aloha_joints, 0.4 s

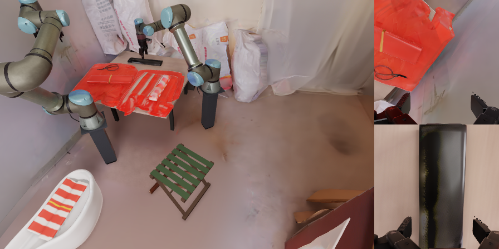R joints 108 -51 78 -118 -90 -35, 642 -106 479, 0 0 -100, -80 60 0, 87. L joints 72 -126 113 -103 -82 -15, 374 509 835, 46 0 -89, -1 100 0, 88. Camera -1121 272 1372, 63 -29 -72, -42 -91 -1
[1.262, -2.197, 1.968, -1.804, -1.437, -0.270, 1.00, 1.876, -0.892, 1.361, -2.054, -1.575, -0.609, 0.99]

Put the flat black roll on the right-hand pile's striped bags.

[1.262, -2.197, 1.968, -1.804, -1.437, -0.270, 1.00, 1.875, -0.874, 1.377, -2.085, -1.575, -0.610, 1.00]
